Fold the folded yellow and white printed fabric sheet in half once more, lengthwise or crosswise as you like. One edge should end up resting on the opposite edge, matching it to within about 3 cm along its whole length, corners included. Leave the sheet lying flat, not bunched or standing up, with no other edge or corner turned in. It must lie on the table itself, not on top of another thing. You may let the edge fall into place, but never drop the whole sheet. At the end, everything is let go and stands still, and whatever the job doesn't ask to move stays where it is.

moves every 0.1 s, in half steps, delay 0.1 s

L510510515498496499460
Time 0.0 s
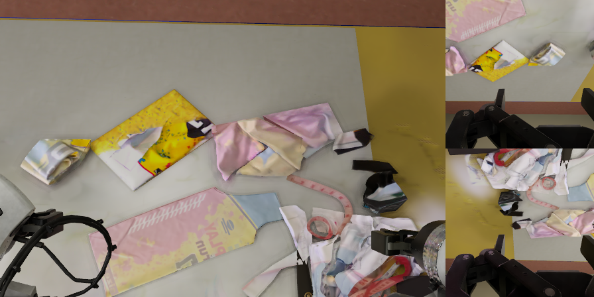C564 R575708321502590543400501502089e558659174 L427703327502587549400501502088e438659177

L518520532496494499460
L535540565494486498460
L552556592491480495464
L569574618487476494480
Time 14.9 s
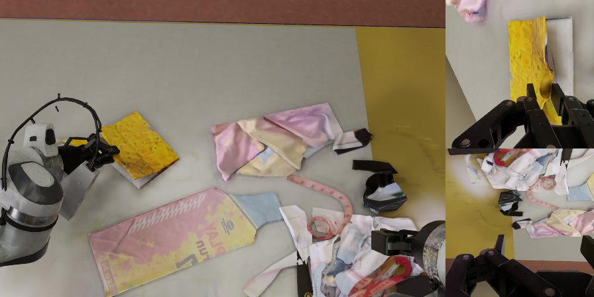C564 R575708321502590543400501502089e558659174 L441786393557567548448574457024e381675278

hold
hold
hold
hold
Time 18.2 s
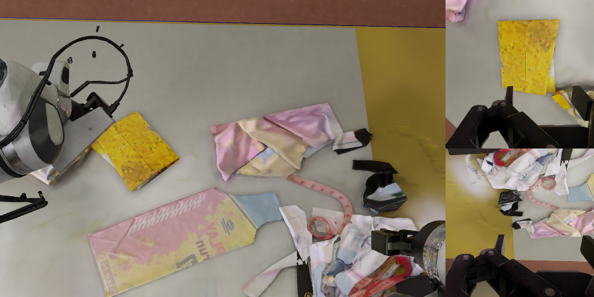C564 R575708321502590543400501502089e558659174 L437758391526594522428534440070e423642273

hold
hold
hold
hold
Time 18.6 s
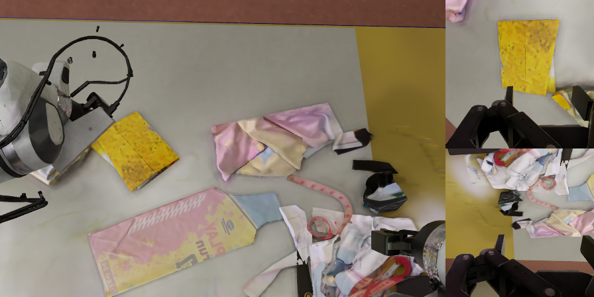C564 R575708321502590543400501502089e558659174 L437758391526594522428534440070e423642273

hold
hold
hold
hold
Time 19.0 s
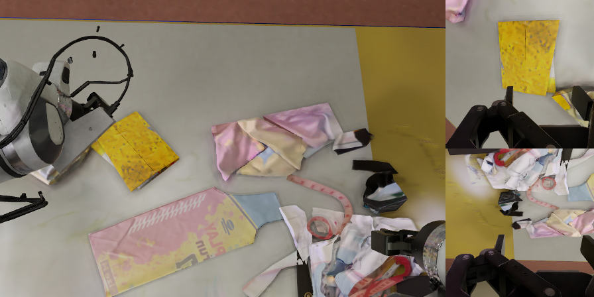C564 R575708321502590543400501502089e558659174 L438758391526594522428534440070e423642273

hold
hold
hold
hold
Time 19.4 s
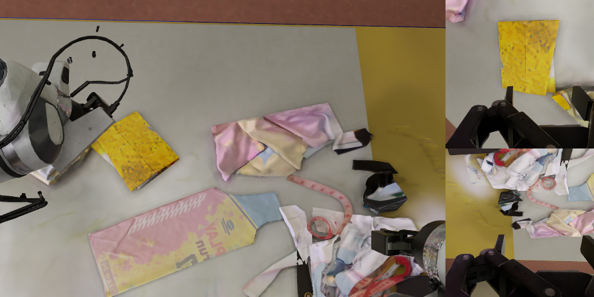C564 R575708321502590543400501502089e558659174 L437758390526594522428534440070e423642273

done
